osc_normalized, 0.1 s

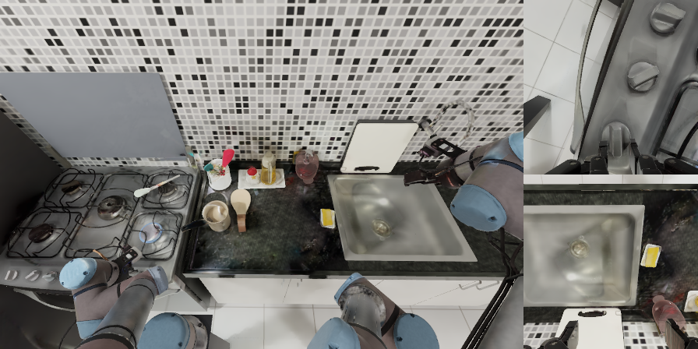R 373 -397 451, 45 0 -89, 0 100 1, 87. L 202 557 79, 24 1 -97, 89 41 22, 25. Camera -49 71 1006, 63 1 -78, 1 -100 0

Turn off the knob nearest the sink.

[0.000, 0.000, 0.000, 0.000, 0.000, 0.000, -1.00, 0.001, 0.002, -0.013, 0.000, 0.000, 0.000, 0.46]
